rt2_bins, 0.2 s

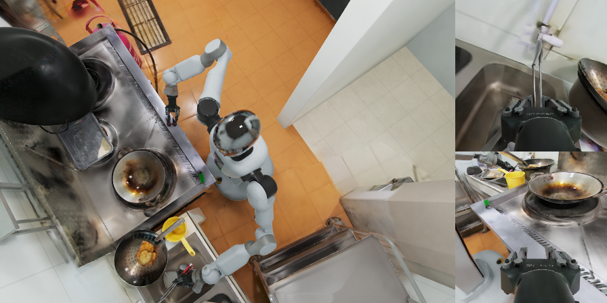R 170 -432 280, 52 60 -61, 72 -69 -7, 39. L 699 399 214, 84 -15 -53, 8 -92 39, 24. Camera 146 160 1754, -11 -16 -98, -82 57 0

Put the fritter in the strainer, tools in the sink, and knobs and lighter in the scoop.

0 114 108 117 106 136 131 161 114 116 89 128 153 113 255
